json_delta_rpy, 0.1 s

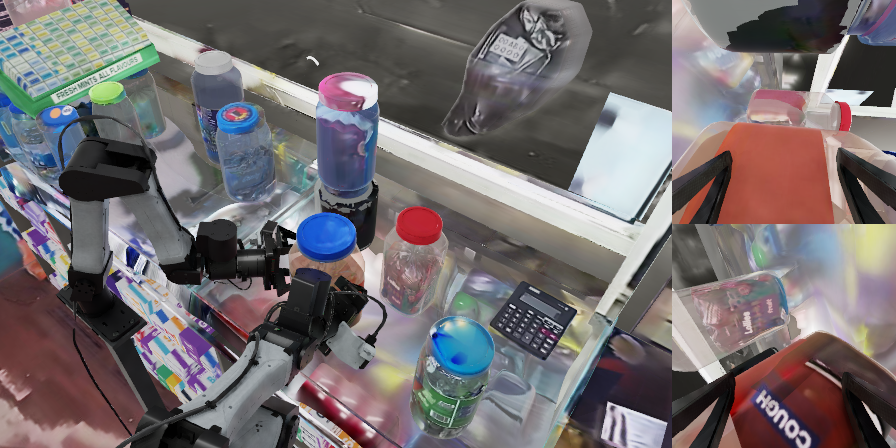R 266 -206 98, 83 5 -56, -55 23 -80, 90. L 308 -68 103, 76 -64 -13, 13 -5 99, 90. Camera -188 -531 852, 57 45 -69, 62 -78 0

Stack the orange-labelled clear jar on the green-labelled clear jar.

{"right": {"position": {"x": -0.1, "y": 0.4, "z": 5.9}, "grip": 0.91}, "left": {"position": {"x": -0.8, "y": -1.0, "z": 4.8}, "rotation": {"roll": -0.2, "pitch": 0.1, "yaw": -0.3}, "grip": 0.91}}
